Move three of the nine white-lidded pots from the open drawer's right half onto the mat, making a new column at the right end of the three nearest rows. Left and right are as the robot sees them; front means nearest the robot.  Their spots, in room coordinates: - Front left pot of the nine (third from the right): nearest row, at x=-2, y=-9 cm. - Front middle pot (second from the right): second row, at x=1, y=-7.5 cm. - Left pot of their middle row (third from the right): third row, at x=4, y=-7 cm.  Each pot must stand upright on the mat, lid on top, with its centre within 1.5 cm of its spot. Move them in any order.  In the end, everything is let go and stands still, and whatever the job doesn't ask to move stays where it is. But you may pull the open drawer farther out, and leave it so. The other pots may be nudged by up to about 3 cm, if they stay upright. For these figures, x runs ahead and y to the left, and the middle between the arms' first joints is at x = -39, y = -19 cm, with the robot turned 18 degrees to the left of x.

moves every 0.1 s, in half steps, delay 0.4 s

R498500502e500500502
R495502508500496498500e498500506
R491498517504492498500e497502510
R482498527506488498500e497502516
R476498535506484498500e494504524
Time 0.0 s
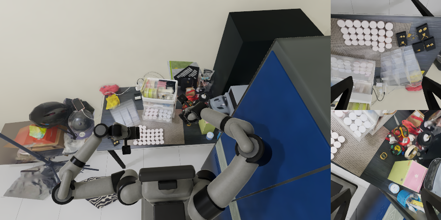C557 R528719386496585553578469555089e562634298 L440738359497595531400500491089e389702279

R469498538508480499500e492504528
R463498544510476499500e492506532
R455500547510472499500e490508535
R447500549510470499500e489510541
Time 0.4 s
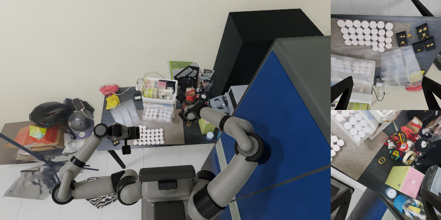C557 R526718389494583556574466558089e562635300 L440738359497595531400500491089e389702279

R441502548510466497500e489514543
R435504548510462497500e487516547
R429506544508460495500e487518549
R423510539508458495500e485522549
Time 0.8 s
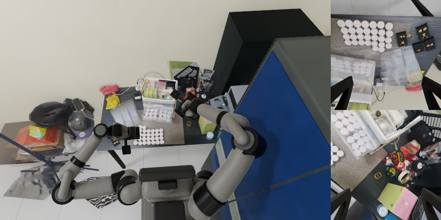C557 R518716399484578561563460567089e560636305 L440738359497595531400500491089e389702279

R418512535508454495500e485524551
R420518527508454493500e485528551
R418522523509452491500e485532551
R419528515507450490500e483536553
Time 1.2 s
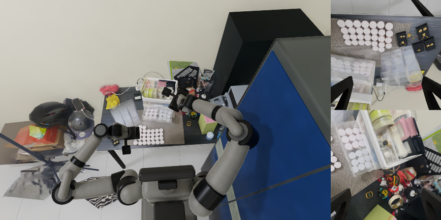C557 R504714408469573561541452578089e558639314 L440738359497595531400500491089e389702279

R421534509505450488500e483538551
R428538505505452486500e483542551
R432542500505452484500e481544549
R442550496505454482500e481546547
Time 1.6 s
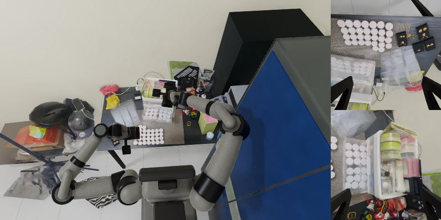C557 R488715414453570554510444582089e556644323 L440738359497595531400500491089e389702279

R450556495505456480500e481548545
R458560493505456478500e481550543
R466564494506458476500e479552539
R476568494506462474500e480552537
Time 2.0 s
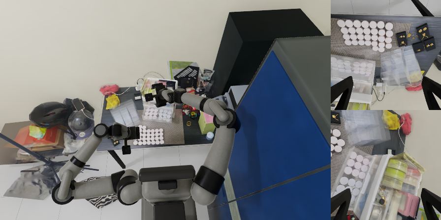C557 R473721415444573540475440576089e552652333 L440738359497595531400500491089e389702279

R484572497504466472500e480554533
R492574497504468472500e480554531
R500574500504470472500e480552527
R510576501504474470500e480552523
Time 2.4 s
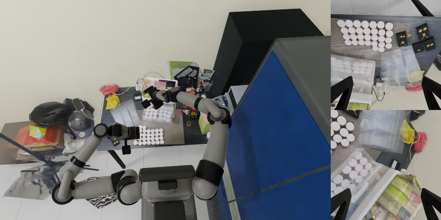C557 R466731415446580527443442559089e549661340 L440738359497595531400500491089e389702279

R514572503504476470500e481550521
R518572503504478470500e481550517
R522568505504482472500e481548515
R524566506502484472500e483544513
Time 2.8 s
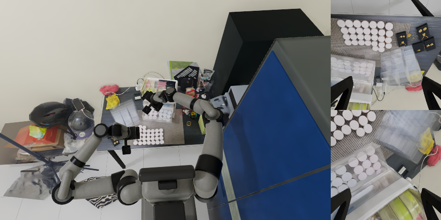C557 R466744415459589520421454540089e545671346 L440738359497595531400500491089e389702279

R526562506502486472500e483542511
R526558504502490474500e483538509
R526554502501490478500e486534505
R526546504501492480500e488532505
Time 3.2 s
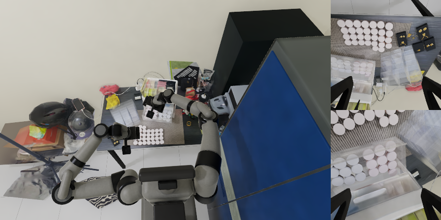C557 R470757417476595519408471525089e542679349 L440738359497595531400500491089e389702279

R524540504499494482500e488528503
R518536499499494484500e488524503
R514530497499496486500e492520501
R510522499501498490500e494514502
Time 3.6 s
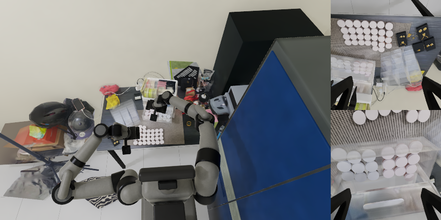C557 R477767419491597521402487517089e540686351 L440738359497595531400500491089e389702279

R506514498e496508500
R502508498e496504500
R500506498
R500506498
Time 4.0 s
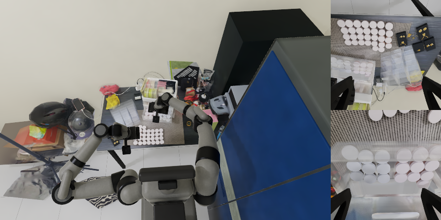C557 R481772420501598521401498513089e538690351 L440738359497595531400500491089e389702279

R500506498
R500506498
R500504500
hold
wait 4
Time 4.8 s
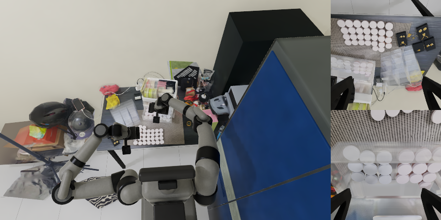C557 R481773420502598521401499513089e538691351 L440738359497595531400500491089e389702279

R500524500498500500460
R500546500498500500460
R495558492496500502460
R489556489494498504460
R485530479494498504471
R486510467494498504488
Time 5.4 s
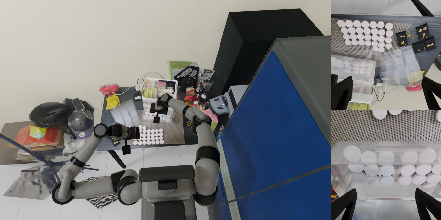C557 R482776420504598521401501514064e537692351 L440738359497595531400500491089e389702279

R487500459494498504500
R493498457
R495498456496500502500
R495498456494500502500
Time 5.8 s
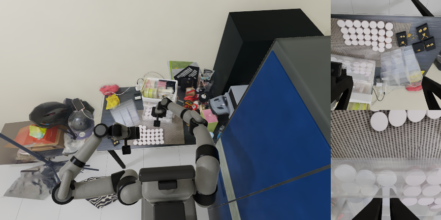C557 R481786418503598518401500514008e534697351 L440738359497595531400500491089e389702279

R514500477494500500500
R532504496494498500500
R532504502
R532502508
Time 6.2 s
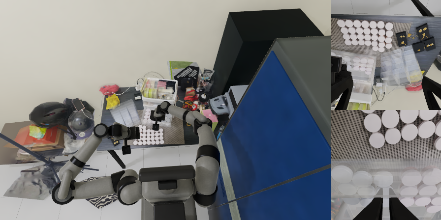C557 R479786410501599516401499514008e540697351 L440738359497595531400500491089e389702279

R526500508498500502500
R528502508
R526502508498502502500
R520500507
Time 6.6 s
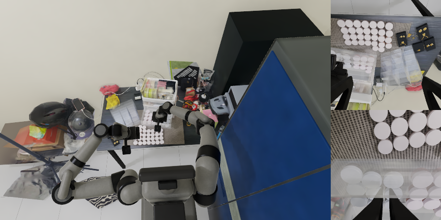C557 R483787408502599513401500513008e542696350 L440738359497595531400500491089e389702279

R512498505
R506504504
R502510504
R500514502
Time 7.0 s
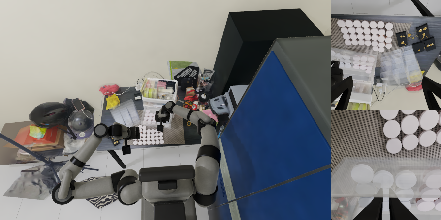C557 R488788409502599511401500513008e544696350 L440738359497595531400500491089e389702279

R492508497
R490500499
R494496502
R496496502
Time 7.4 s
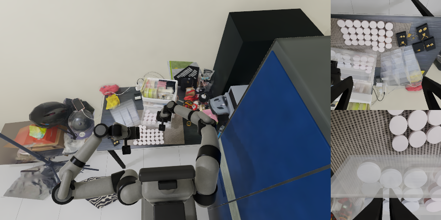C557 R491789410503599511401501514008e544697350 L440738359497595531400500491089e389702279

R496496500
R496496500
R498498500
R498498500
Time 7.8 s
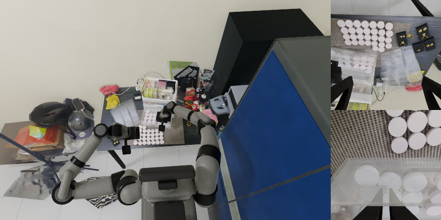C557 R490790409502599511401501514008e544698350 L440738359497595531400500491089e389702279

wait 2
R496504504504500500500
R492508507510500499500
R496514504508500499500
R502520494
R512516495
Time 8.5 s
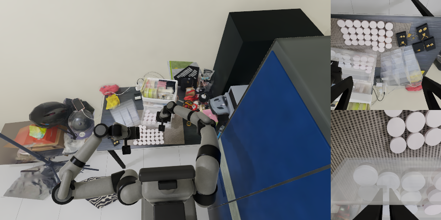C557 R489790410501599511401500514008e544698350 L440738359497595531400500491089e389702279

R520508495
R524504498
R532504498
R526506500
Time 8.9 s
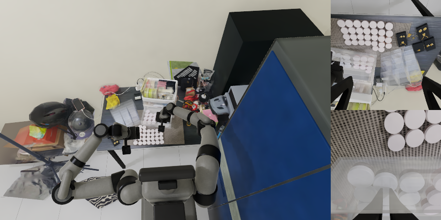C557 R489792410501599515401499513008e544698350 L440738359497595531400500491089e389702279

R518506499
R510488497
R508470499
R484472499492500497532
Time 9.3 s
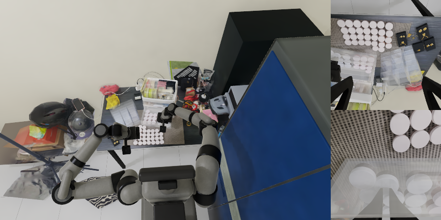C557 R491792410500599515401498513008e546698350 L440738359497595531400500491089e389702279

R462478504486500499532
R460490499488500501518
R460498493490500501500
R474506492488500499500
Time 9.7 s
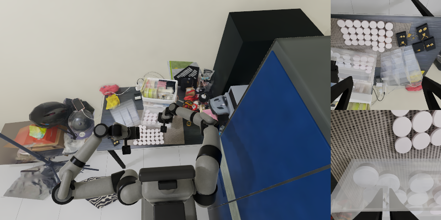C557 R492790409500599514401499513014e547697349 L440738359497595531400500491089e389702279

R474504496490500499500
R474502496492500499500
R478504495494500498500
R488504495494500498500
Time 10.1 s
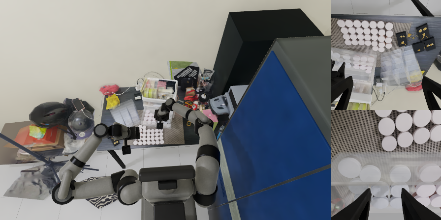C557 R485787410499600506401499513038e540697351 L440738359497595531400500491089e389702279

R496510498
R500516500
R502520498
R498514496
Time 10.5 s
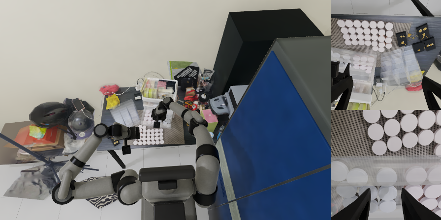C557 R480787410498600501401498514038e533699351 L440738359497595531400500491089e389702279

R496506498
hold
hold
hold
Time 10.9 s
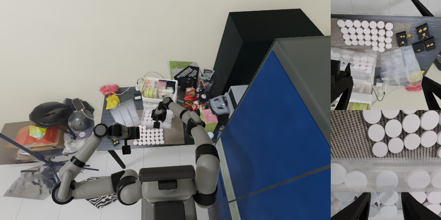C557 R481789410500600500401500514038e531700351 L440738359497595531400500491089e389702279

R500508498
R498512500
R498514498
R498514498
R498512498
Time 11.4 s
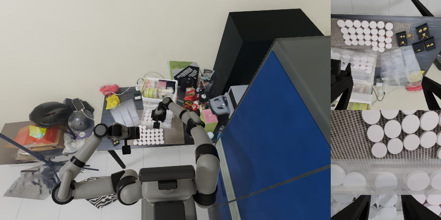C557 R481790410500600500401500514038e530700351 L440738359497595531400500491089e389702279

R500512498
R498514498
R498512500
R498508498500500500484
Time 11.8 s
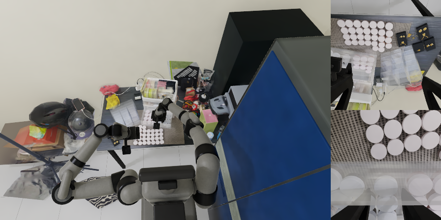C557 R481792410500600500401500514038e529702351 L440738359497595531400500491089e389702279

R498502498500500500484
R500500500500500500493
R500500500500500500495
R500500500500500500495
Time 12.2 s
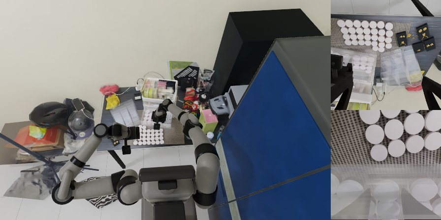C557 R481794410500600500401500514035e528703351 L440738359497595531400500491089e389702279

R498500500500500500495
R500500500500500500505
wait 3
R504470504
R508440507
R511402517
R516384525504502496500
R525404488504498496500
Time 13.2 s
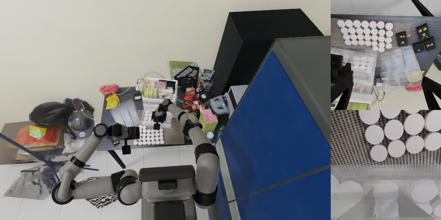C557 R480794410499600499401499514028e528702351 L440738359497595531400500491089e389702279

R533430450504498496500
R542464437502498494500
R546486443
R536494442500500498500
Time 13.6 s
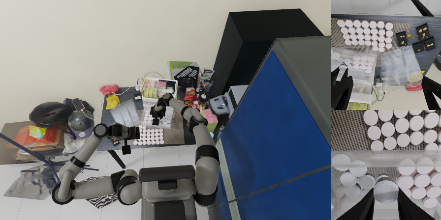C557 R479776409497600499401497513028e535693351 L440738359497595531400500491089e389702279

R518494465
R520500467502500500500
R523506449502498500500
R526510432500494498500
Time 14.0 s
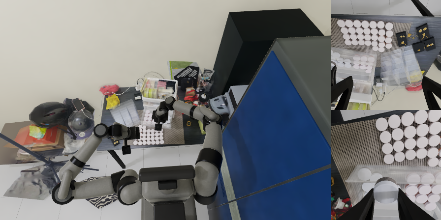C557 R485771395500600499401500510028e549684348 L440738359497595531400500491089e389702279

R524532463502496498500
R523554489502494500500
R520568495502492500500
R517550489
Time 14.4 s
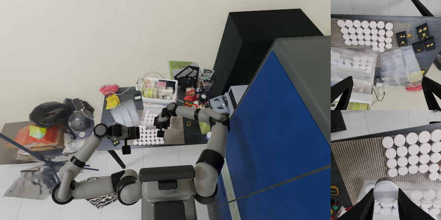C557 R488772384499600499400499507028e556681346 L440738359497595531400500491089e389702279

R507546490498494500500
R506558500500492500500
R512572501500492498500
R509552491496494500500
